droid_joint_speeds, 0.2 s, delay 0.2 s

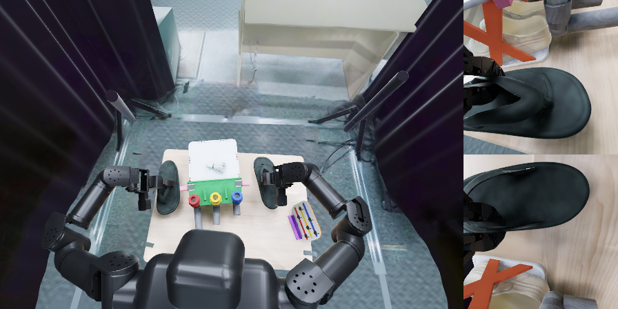R joints -62 -50 73 -84 66 -52 30, 477 -192 84, 23 31 -92, -19 94 27, 6. L joints -34 61 -40 -88 -66 -60 -21, 431 260 90, 25 -47 -85, 1 87 -49, 7. Camera 58 -46 1233, 44 1 -90, 5 -100 1

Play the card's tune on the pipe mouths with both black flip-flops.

[0.04, 0.08, 0.04, 0.12, 0.13, 0.05, -0.12, 1.00, -0.05, -0.18, -0.08, 0.17, -0.20, 0.02, 0.10, 1.00]
